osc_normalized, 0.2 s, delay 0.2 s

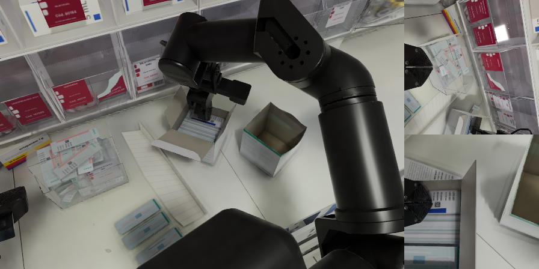R 545 -294 100, 13 -19 -97, -58 78 -23, 0. L 380 175 336, 68 -41 -61, -51 -86 0, 0. Camera 41 37 796, 51 -33 -79, -52 -85 1

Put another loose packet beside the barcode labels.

[-0.026, 0.047, 0.003, 0.000, 0.000, 0.000, 1.00, 0.000, 0.000, 0.000, 0.000, 0.000, 0.000, 1.00]
